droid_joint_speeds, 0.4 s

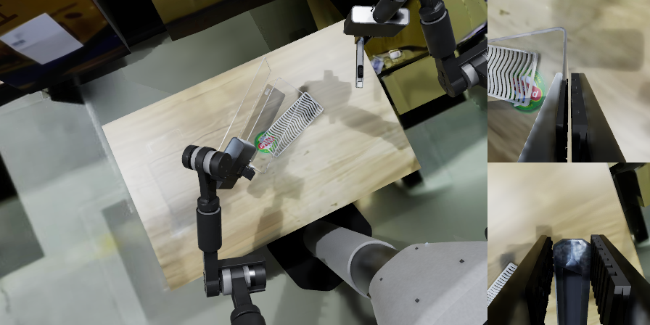R joints -48 72 84 -90 22 130 49, 567 -385 184, 1 0 -100, -67 -74 -1, 21. L joints -125 -101 124 -83 -45 115 111, 488 103 124, -32 -35 -88, -30 92 -26, 2. Camera 446 165 1169, 6 -6 -100, -64 -77 0

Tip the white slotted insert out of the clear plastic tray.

[0.00, 0.00, 0.00, 0.00, 0.00, 0.00, 0.00, 1.00, -0.02, 0.06, -0.16, 0.18, -0.36, 0.04, -0.07, 1.00]
